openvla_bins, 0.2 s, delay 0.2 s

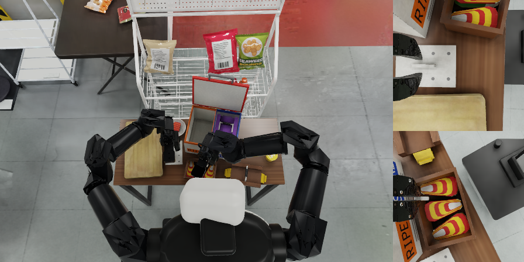R 54 148 1285, 2 38 93, -90 -39 18, 6. L -116 94 1355, 1 43 90, -100 4 0, 26. Camera 1347, -1 -38 -93

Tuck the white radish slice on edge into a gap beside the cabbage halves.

128 130 133 128 128 128 0 128 128 128 128 128 128 69
